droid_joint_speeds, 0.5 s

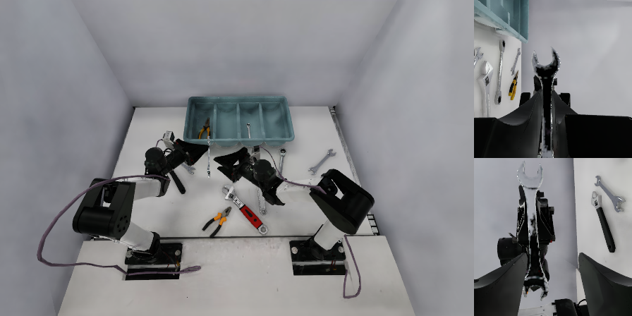R joints 45 97 36 54 -5 89, 292 59 169, 64 76 -11, -6 -10 -99, 61. L joints -9 91 29 59 38 -90, 353 117 187, 69 -73 -3, 3 -1 100, 12. Camera -109 9 852, 53 -2 -85, -2 -100 1

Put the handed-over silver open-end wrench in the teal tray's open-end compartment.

[0.08, 0.09, 0.11, -0.02, 0.09, 0.01, 0.34, 0.00, 0.00, 0.00, 0.00, 0.00, 0.00, 1.00]
